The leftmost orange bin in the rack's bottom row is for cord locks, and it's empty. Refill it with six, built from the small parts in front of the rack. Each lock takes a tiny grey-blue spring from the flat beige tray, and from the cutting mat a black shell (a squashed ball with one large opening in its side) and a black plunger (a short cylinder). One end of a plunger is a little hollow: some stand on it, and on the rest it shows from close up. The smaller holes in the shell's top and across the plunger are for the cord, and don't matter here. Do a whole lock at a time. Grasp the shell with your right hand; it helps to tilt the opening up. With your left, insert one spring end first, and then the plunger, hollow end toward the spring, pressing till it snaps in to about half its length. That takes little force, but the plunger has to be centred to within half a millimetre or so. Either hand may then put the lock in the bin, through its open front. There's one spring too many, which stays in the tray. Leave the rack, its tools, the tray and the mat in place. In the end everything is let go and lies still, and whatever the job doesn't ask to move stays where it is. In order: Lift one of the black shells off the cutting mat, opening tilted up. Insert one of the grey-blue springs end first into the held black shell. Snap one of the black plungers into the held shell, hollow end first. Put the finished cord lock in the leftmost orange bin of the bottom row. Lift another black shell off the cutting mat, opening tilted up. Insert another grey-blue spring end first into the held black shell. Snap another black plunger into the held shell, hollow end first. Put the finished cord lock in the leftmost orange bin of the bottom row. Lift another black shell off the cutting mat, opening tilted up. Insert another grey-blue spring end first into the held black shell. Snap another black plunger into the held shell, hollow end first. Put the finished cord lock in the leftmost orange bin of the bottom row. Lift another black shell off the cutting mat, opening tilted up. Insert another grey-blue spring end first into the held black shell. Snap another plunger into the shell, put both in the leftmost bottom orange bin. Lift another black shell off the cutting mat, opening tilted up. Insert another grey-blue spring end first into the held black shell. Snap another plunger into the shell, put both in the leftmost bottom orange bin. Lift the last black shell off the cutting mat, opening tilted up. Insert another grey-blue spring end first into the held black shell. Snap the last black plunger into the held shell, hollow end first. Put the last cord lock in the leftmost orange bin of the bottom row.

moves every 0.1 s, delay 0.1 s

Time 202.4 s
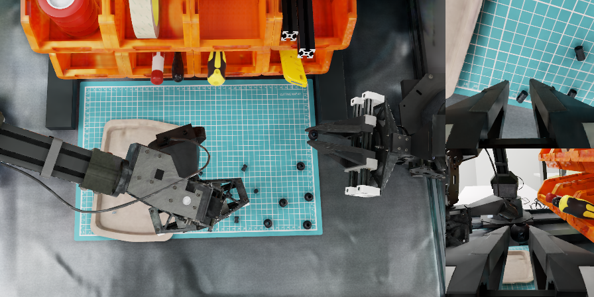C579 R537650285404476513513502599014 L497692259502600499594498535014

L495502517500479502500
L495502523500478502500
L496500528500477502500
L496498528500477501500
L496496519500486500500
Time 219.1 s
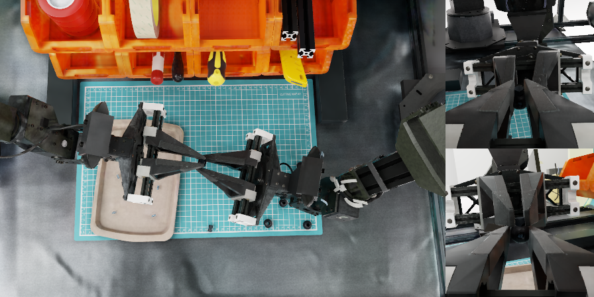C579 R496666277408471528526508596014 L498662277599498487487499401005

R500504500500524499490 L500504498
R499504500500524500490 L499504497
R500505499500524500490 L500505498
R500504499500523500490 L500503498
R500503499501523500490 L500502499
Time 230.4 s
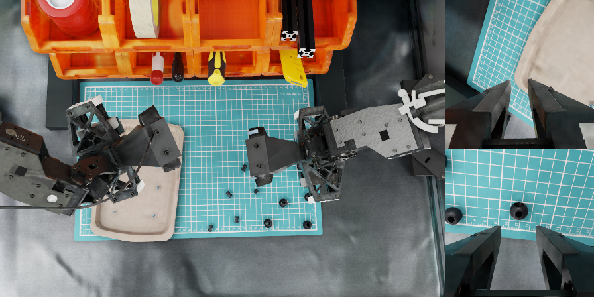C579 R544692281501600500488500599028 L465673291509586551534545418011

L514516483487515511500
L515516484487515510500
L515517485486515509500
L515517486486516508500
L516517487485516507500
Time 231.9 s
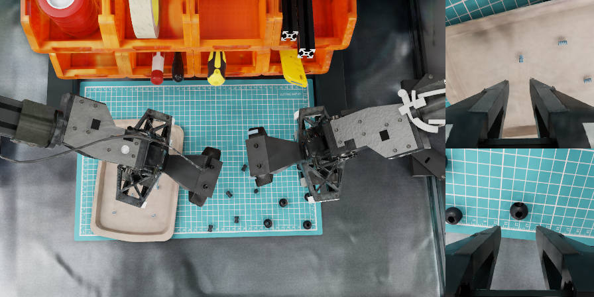C579 R544692281501600500488500599028 L474691281497600506467505406014

L510504495494504499500
L509501496496502498500
L508499495497500498500
L508499496
L508499497
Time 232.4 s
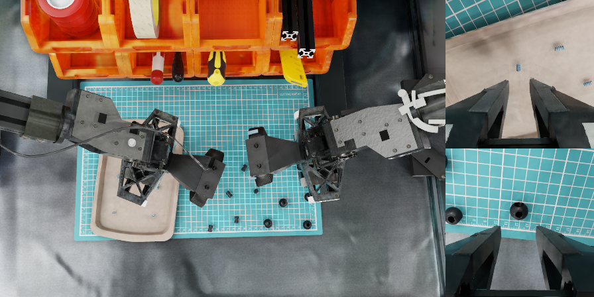C579 R544692281501600500488500599028 L475693280497600502463501407014

L507498497
L506498497
L503499499
L502500499
hold
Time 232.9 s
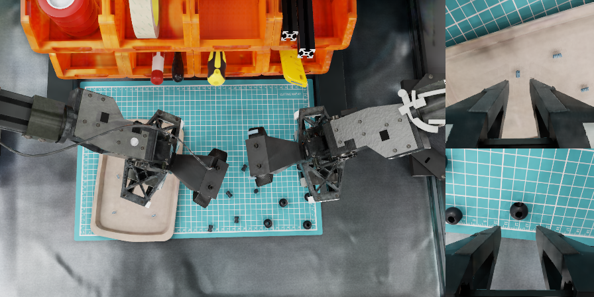C579 R544692281501600500488500599028 L477692279498600500463500407014

hold
R499506499 L501504501500499500500
R499510499 L501507501500498500500
R499511499 L501507501500497500500
R500511499 L500507501500497500500
R501509500 L500505501
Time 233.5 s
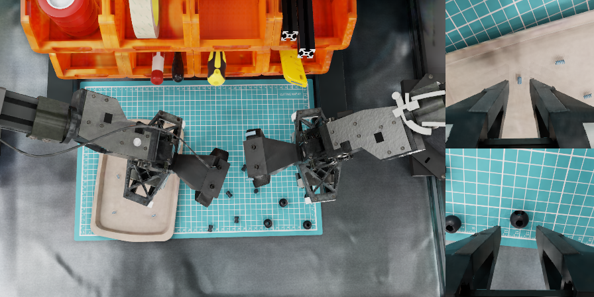C579 R543693280500600500488500599028 L477694279499600500464500407014

R502509500 L499506500
R503510500 L498507500
R504511500 L497508501
R505509500 L496506501
R505506500 L495505500
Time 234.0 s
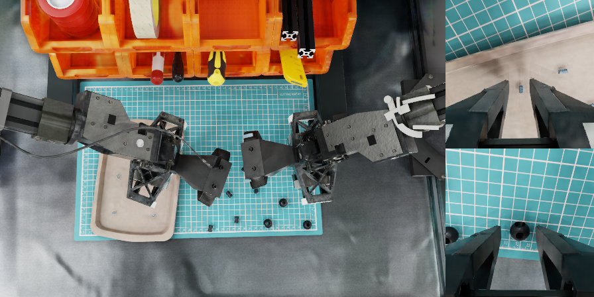C579 R542697280500600500488500599028 L478696279500600500465500406014

R505504501 L494504501
R505504501 L495503501
R505504501 L495503501
R504503500 L495503501
R502501500 L495503500
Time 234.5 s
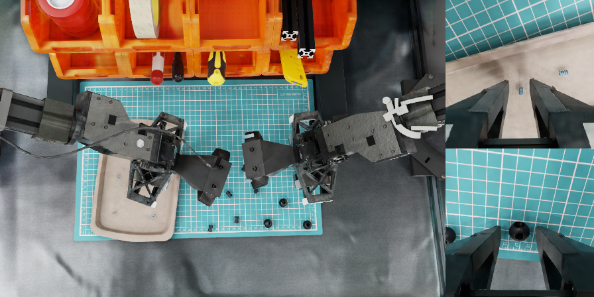C579 R542698280500600500488500599028 L478697279500600500465500406014

L497502500
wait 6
L500501500
L500503500
L501504500
L500505500
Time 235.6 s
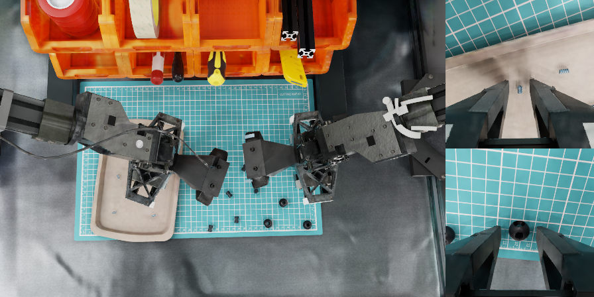C579 R543698280501600500488500599028 L477698280499600500466500406014

L500504500
L500503500
R500500500501500501479 L500503500501499500485
R500500500500500500479 L500503500501499500485
R500500500500500500490 L499503500500500501495
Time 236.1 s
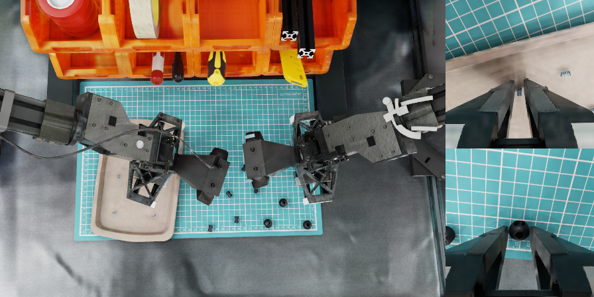C579 R543698280501600500488500599016 L477698280499600500467500406004

R500500500500500500495 L499503500
R499500500500500500495 L499503499
R500500500500500500494 L499503499
L499500499
L499496499
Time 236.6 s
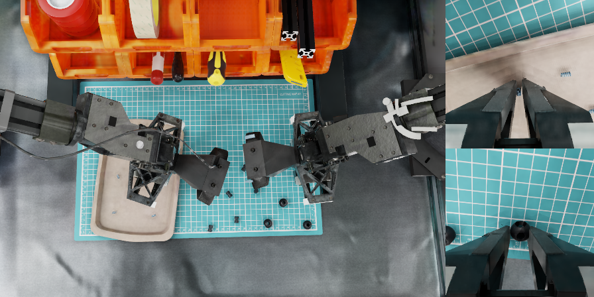C579 R543698280501600500488500599014 L477698280499600501467500405002

R498490500497502508490 L499485499499500493498
R498481500495503515490 L500474499498500485498
R493478500493504520490 L506470499497499478498
R490481500492504521490 L512472499496498475498
R485487501492505521490 L513479499496497475498
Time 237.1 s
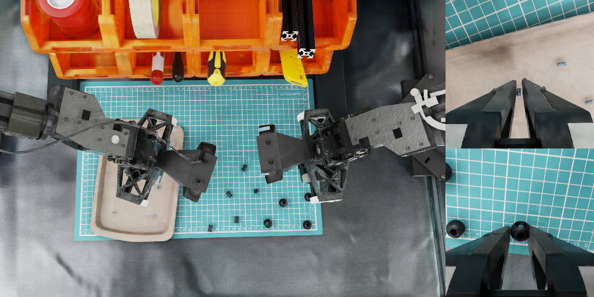C579 R542694279485599494490504599014 L477693280515599498468503405002

R482491502493506522490 L515481500496496475498
R480492502494507522490 L515482501496496475498
R479492503495507522490 L515481501496497475498
R477491503495506522490 L516481499495498475498
R477491502496506523490 L516481498495498475498
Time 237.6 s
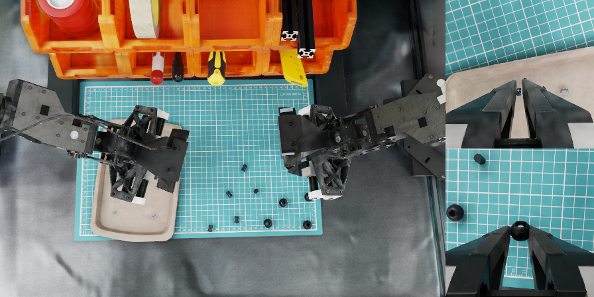C579 R535691279455588488495511599014 L483688280549587495475508403002

R476491502496506523490 L516481497493500476498
R484495503498504515490 L511485497496502484498
R493499503499502506490 L506488499498501491498
L503491500499500496498
L502492501
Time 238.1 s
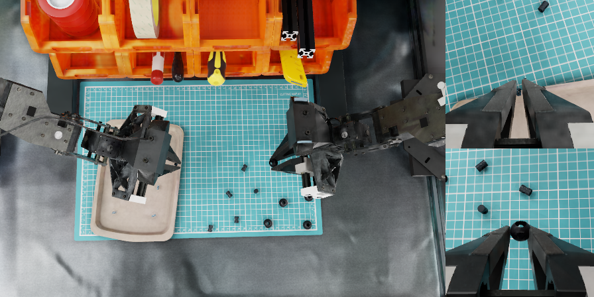C579 R528688280435575487498515599014 L487685279567574490478507403002

L502493501
L502493501
L502495501
L501497501
hold
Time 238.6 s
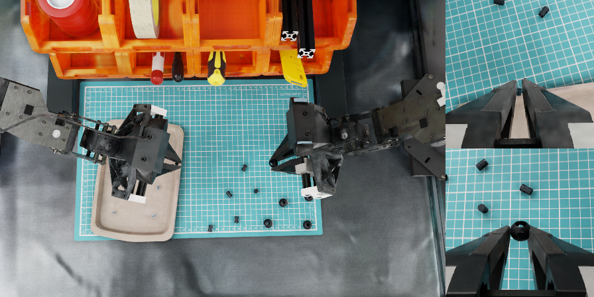C579 R528688280435575487498515599014 L488683279568572490478507403002

hold
R496499500500502504490 L502498498500499496498
R492498501499503508490 L504497497499498492498
R485496500499504514490 L509493495496496486498
R480494498500504518490 L511490493493495482498
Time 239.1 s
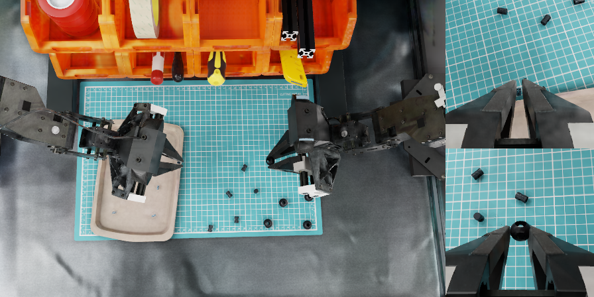C579 R526688281431572489499515599014 L488682279572569490477509403002

R478493497501504521490 L512492494493497479498
R478493497502503522490 L512493497493498479498
R479493498504503522490 L512493501494498479498
R479492498505504521490 L512493506494497479498
R479491497506504521490 L514494508494497479498
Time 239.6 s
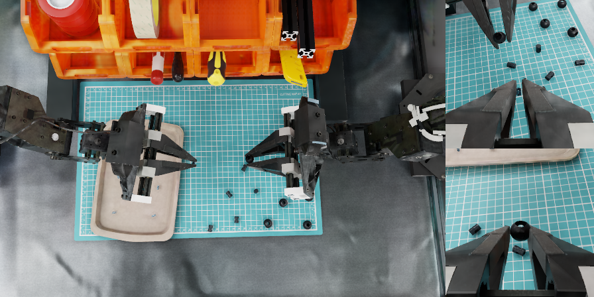C579 R516686282411546496503514599014 L495675278592537490487506401002

R478490496506504521490 L514496508493497480498
R480490496506503519490 L515501504494498482498
R484491496505503516490 L516502500495499485498
R487492496504502513490 L516503498496500488498
R490493496504501510490 L514503498497500491498
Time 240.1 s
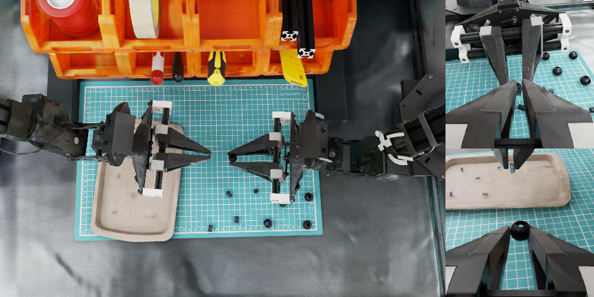C579 R509684282403523505507507600014 L501673281599511492491502400002

R493493496503501507490 L510502497498501494498
R493494496503501508490 L506502499498501497498
R491494495503501509490 L504502499
R490493496503502511490 L503503500
R490492496504502511490 L502503499
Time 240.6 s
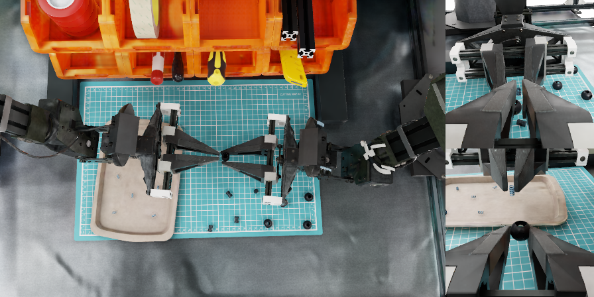C579 R505683282401509509510503600014 L504673281600502491491500400002

R494494495503501508490 L502503499
R496494495501500504490 L501503499
R498495495 L501502499
R498496495
R498496495
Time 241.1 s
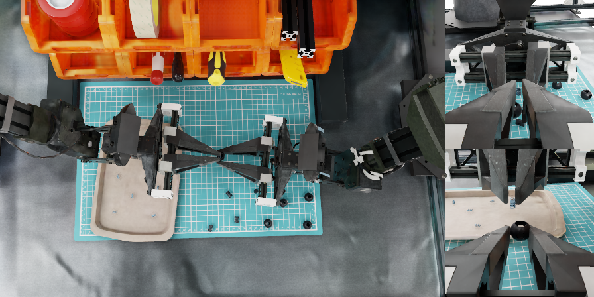C579 R503682282401502511511501599014 L505674281600502491491499400002

R499496495
R499497497
R499497498
R499497499
R500497499
R500498499
R500498499
R500498500
R500498501
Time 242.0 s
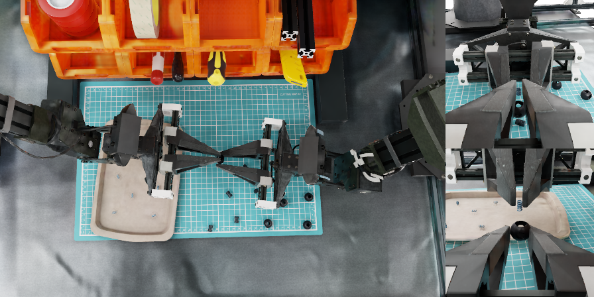C579 R503681281401501511511501599014 L505674280600502491491499400002

R500498500
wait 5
L501502501
L502504501
L501505502
L501504502
L500503502
L500503502
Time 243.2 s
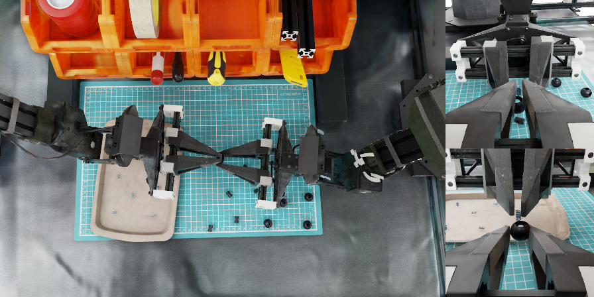C579 R503681281401501511511501599014 L505675280599502490490499400002

L500503503
L500504502
L500502503
L500501502
L500500503
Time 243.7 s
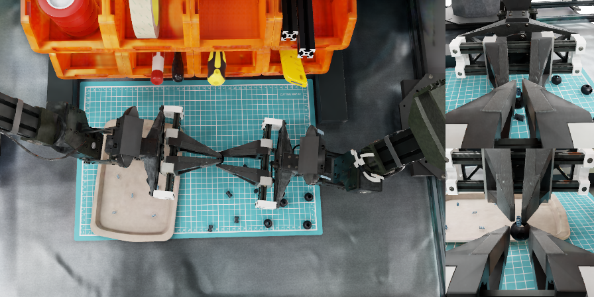C579 R503681281401501511511501599014 L505677280599502490490499400002

L500501503
L500501503
L500500502
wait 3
L500499499
L501499498
L501499498
hold
L500499498
L500500498
hold
hold
L500500498
hold
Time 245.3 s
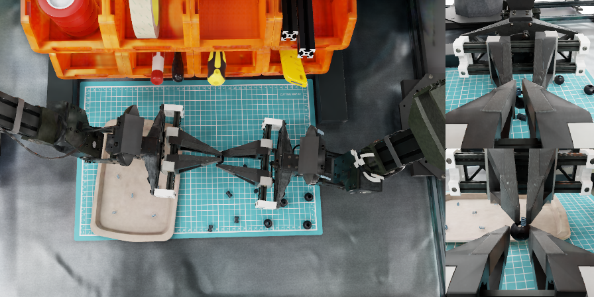C579 R503681281401501511511501599014 L505677281600502491491499400002

hold
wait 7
L499500500500500500514
L499500500500499500508
hold
hold
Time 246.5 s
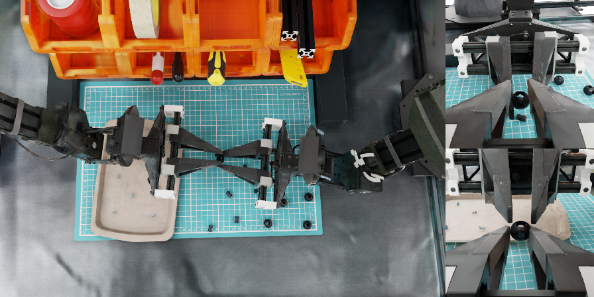C579 R503681281401501511511501599014 L505677281600502491491499400011

hold
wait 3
L489495501501501503500
L478490501501501506500
R511489503 L490498496502501511500
R522479503 L506510491502502516500
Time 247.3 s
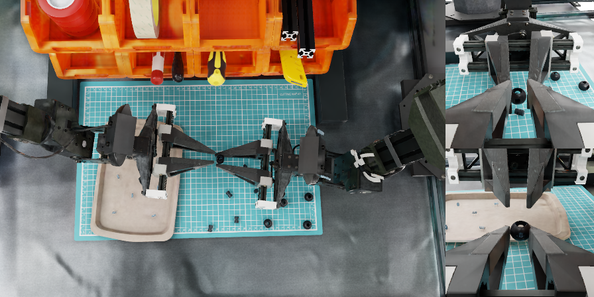C579 R503681281401501511511501599014 L502675281599507491491499400010

R524479503 L513514489501502515500
R526480504 L519513489501502514500
R529478505 L523513488502502515500
R526481504 L521511489502502513500
R516491502 L521513488502502514505
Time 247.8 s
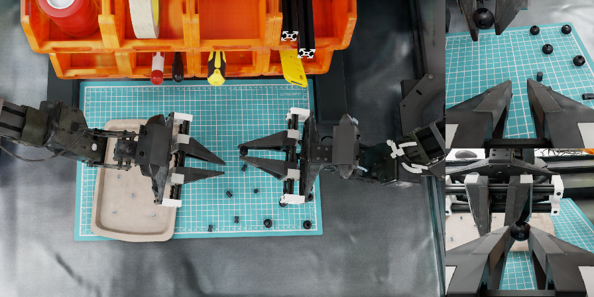C579 R512671283401499511511502599014 L507681277595528489488499401010

R507500502 L521515489502501514505
R503505501 L519517489502501514500
R502505501 L513512492501501509500
R502505500 L511510494501501508500
R502504500 L511510494501501508500
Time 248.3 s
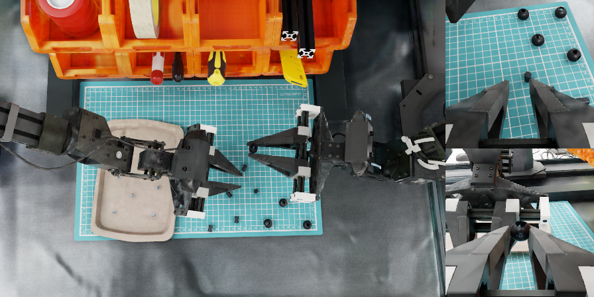C579 R516667283401499511511502599014 L514686272587547487486499401014

R502504500 L511510495501501507500
R501503500 L510508496501500506500
R501502500 L509507496501500505500
R501502500 L509506496500501505500
L509507496500501505500
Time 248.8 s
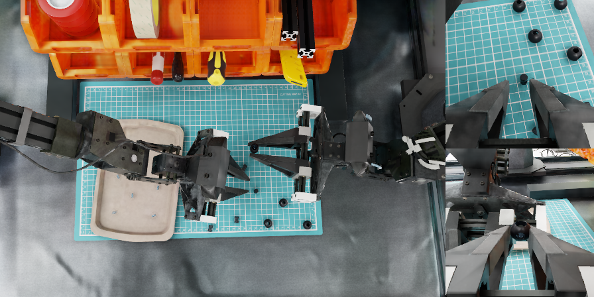C579 R516668283401500511511501599014 L518689270582555487485500401014

L509507496500500505500
L507504497
L504502498
L503501499
L503501500
